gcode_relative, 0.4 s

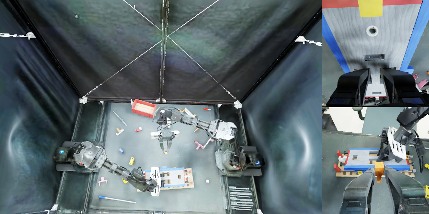R -7 -30 259, -84 -8 -54, -11 99 3, 13. L -126 -27 82, 26 -41 -87, 96 5 27, 15. Camera -229 15 1235, 45 -1 -89, 2 -100 2

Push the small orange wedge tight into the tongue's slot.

T1 G91 G1 X2.4 Y0.4 Z-46.9 A-1.1 B0.5 C-1.0 S0.0
T2 G91 G1 X-0.4 Y0.2 Z-0.1 A0.0 B-0.1 C-0.3 S0.0
